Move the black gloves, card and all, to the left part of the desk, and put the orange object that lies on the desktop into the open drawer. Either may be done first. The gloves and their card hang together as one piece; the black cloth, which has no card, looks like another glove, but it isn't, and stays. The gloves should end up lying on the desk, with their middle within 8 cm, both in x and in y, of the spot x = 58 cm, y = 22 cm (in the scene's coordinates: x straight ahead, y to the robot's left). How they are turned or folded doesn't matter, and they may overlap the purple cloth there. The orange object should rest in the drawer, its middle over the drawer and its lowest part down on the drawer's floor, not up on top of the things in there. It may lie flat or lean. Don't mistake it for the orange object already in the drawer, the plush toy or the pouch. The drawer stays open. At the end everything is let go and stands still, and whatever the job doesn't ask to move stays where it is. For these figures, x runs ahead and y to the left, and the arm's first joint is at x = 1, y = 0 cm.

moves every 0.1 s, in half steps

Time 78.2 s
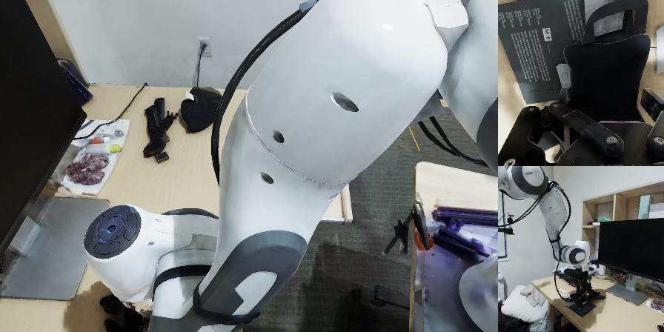C551 R458679299500600500485500401088e542532301

R502458499
R501428498
R502406499
R503392497
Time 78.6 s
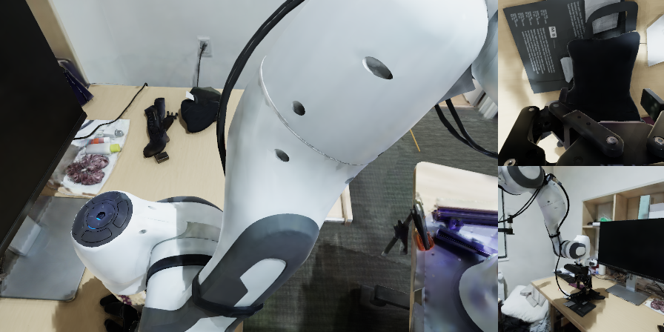C551 R457672299500600501485501401088e545528301

R506386495
R508396494
R508410494
R508446494
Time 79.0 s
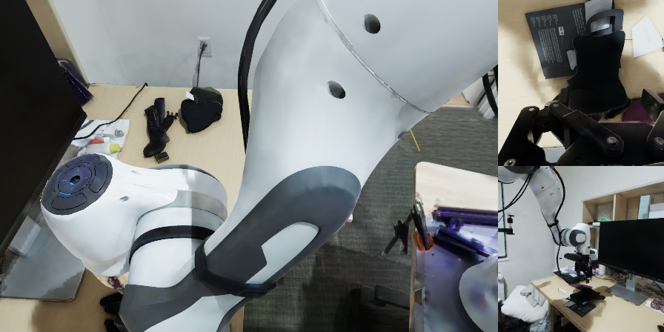C551 R457654300500600502485502401088e553519301

R507476492
R505498491
R500508492
R499508491
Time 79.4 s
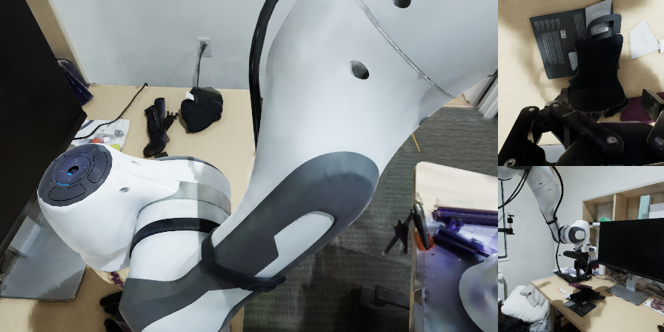C551 R459651299500600502485502401088e555517301

R494506492
R494504494
R493504496
R492504498
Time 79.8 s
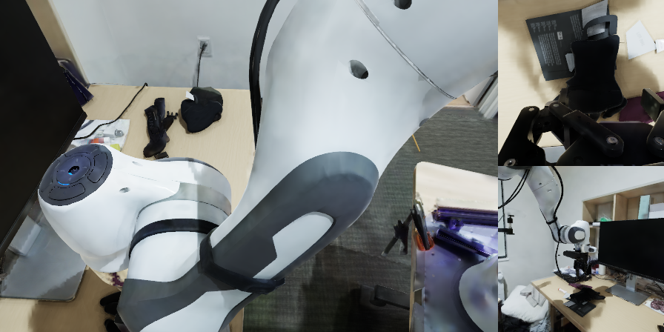C551 R459651298500600500484500401088e555517301

R492504500
R493504502
R493504502
R493504502
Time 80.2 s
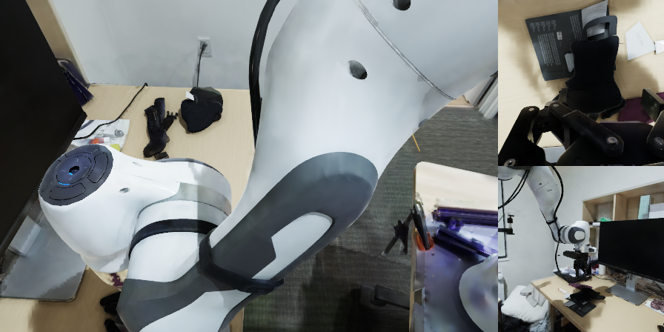C551 R459652298500600500485500401088e555517301

R491502501
R491502501
R493500502
hold
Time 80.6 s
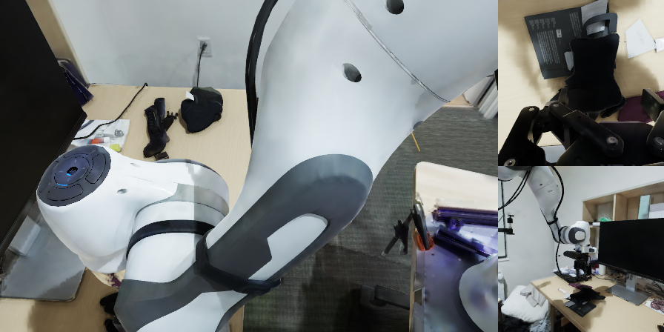C551 R458652298500600500485500401088e555518301

hold
hold
hold
hold
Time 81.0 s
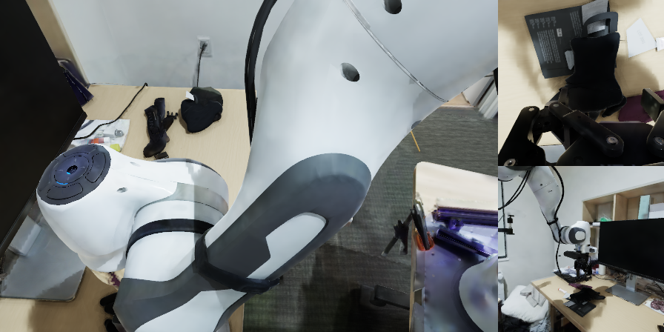C551 R458652299500600500485500401088e555518301

hold
hold
hold
hold
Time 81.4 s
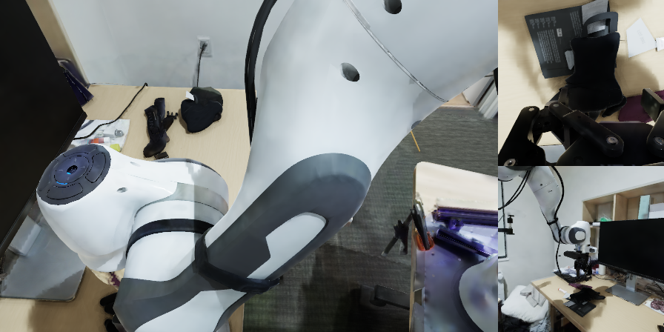C551 R458652299500600500485500401088e555518301

hold
hold
hold
hold
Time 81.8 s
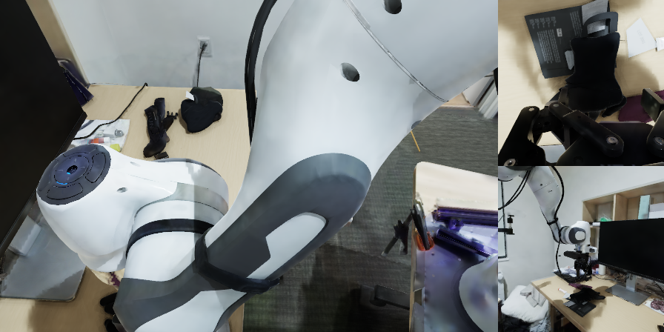C551 R458652299500600500485500401088e555518301

done
